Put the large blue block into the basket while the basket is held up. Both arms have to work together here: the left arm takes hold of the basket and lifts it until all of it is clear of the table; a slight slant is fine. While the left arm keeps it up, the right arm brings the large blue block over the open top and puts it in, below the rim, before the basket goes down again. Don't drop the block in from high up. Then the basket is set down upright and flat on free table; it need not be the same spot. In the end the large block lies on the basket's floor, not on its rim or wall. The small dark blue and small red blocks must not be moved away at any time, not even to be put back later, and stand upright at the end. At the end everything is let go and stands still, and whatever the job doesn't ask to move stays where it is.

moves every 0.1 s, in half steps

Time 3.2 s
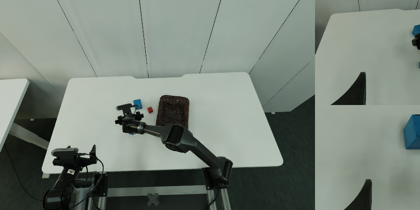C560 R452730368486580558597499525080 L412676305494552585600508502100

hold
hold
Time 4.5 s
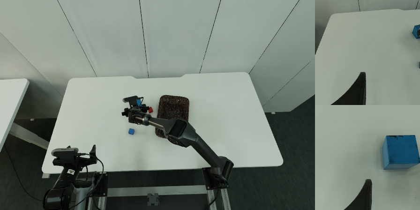C560 R463731383490580560598496522080 L412676305494552585600508502100

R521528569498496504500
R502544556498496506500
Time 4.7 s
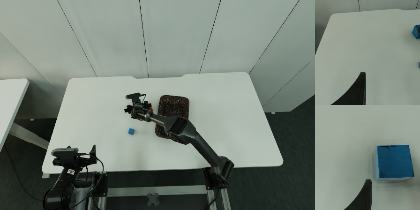C560 R465733389490580559598496522080 L412676305494552585600508502100

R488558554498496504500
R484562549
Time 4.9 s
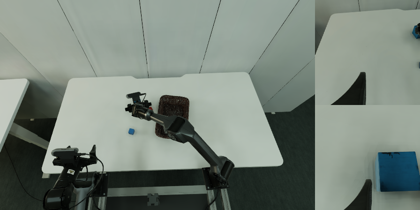C560 R464738393489580559597496522080 L412676305494552585600508502100

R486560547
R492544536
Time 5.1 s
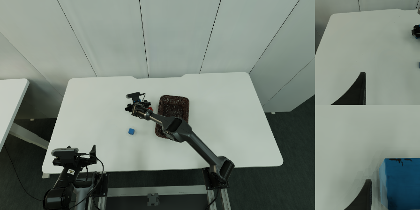C560 R462744396489580559597497523080 L412676305494552585600508502100

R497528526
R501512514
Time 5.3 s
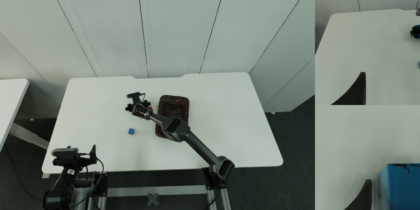C560 R462746398488580559597497523080 L412676305494552585600508502100

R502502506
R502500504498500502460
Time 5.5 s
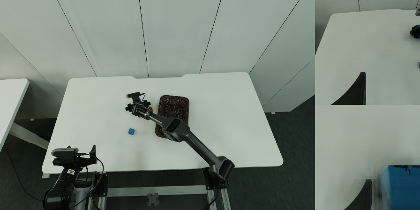C560 R462747398488580559597497524072 L412676305494552585600508502100

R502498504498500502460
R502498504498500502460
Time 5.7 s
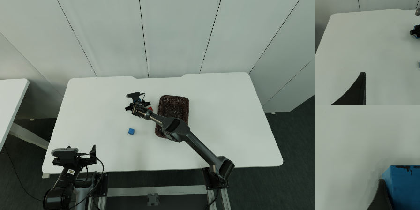C560 R462746398488580559597497524050 L412676305494552585600508502100

R504500502498500502460
R502492502500500502460
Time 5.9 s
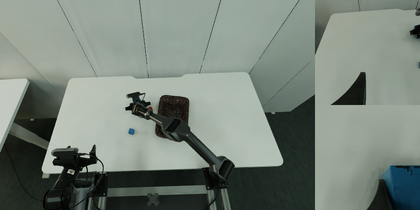C560 R462746398488580558597497524050 L412676305494552585600508502100

R502484502500500502460
R506456504498496502490 L511508515492506496500
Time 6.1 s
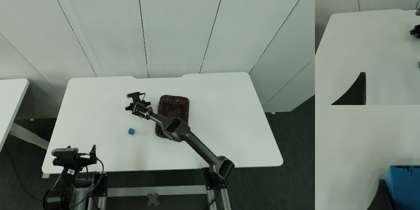C560 R462746398488581558597497524050 L412677305494553585600508502100

R510430506496492500490 L523514529484512489500
R521412515492478500490 L554530556467524481500
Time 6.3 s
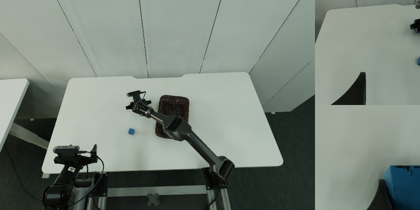C560 R463742399487582555596497527050 L414679307498558581600506498100

R531408521490468500490 L583540580455532472500
R543414526490460502490 L608544593451532468500
